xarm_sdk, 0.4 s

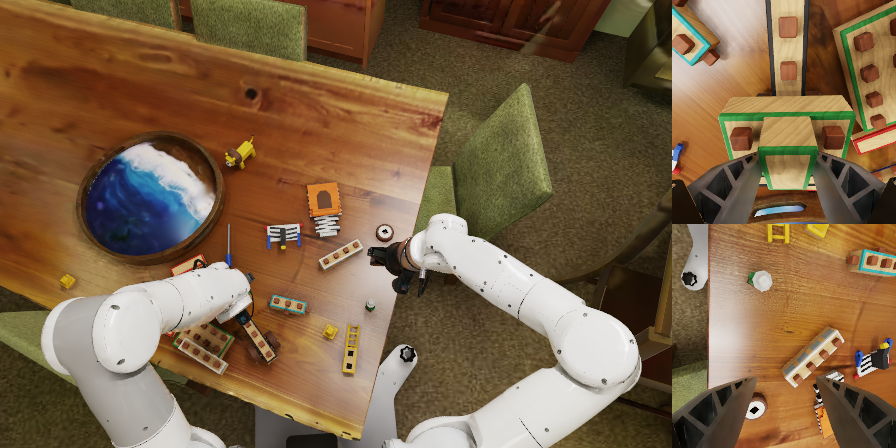R 435 -160 171, 19 32 -93, 17 92 36, 44. L 394 232 120, 25 18 -95, -57 82 0, 31. Camera 55 -39 1285, 41 -1 -91, -4 -100 -1
right.set_servo_cartesian([435.0, -160.1, 171.1, 159.0, 6.7, 167.0])
right.set_gripper_position(460)
left.set_servo_cartesian([394.3, 232.0, 120.4, -179.9, 17.9, -144.9])
left.set_gripper_position(326)

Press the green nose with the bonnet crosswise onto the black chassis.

right.set_servo_cartesian([435.2, -160.0, 171.4, 159.1, 6.7, 167.0])
right.set_gripper_position(461)
left.set_servo_cartesian([387.9, 229.7, 124.4, -179.7, 17.5, -144.8])
left.set_gripper_position(191)
